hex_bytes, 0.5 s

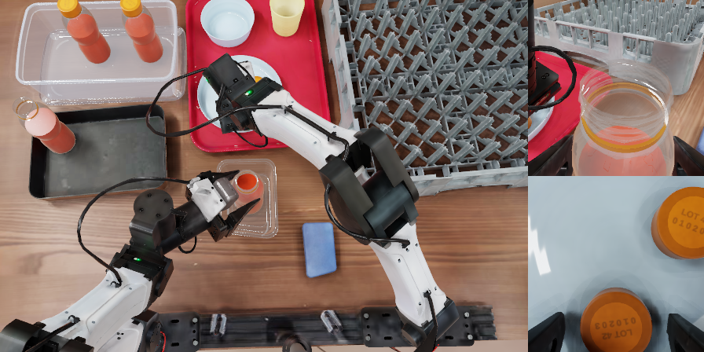R -41 864 415, -9 91 41, 97 -1 23, 63. L -36 763 217, 79 26 56, 57 2 -82, 60. Camera 890, 0 95 30, 100 0 0

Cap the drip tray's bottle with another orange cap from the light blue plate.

80B7FD8037FB8077F47AC8007FD80080580880C7F9
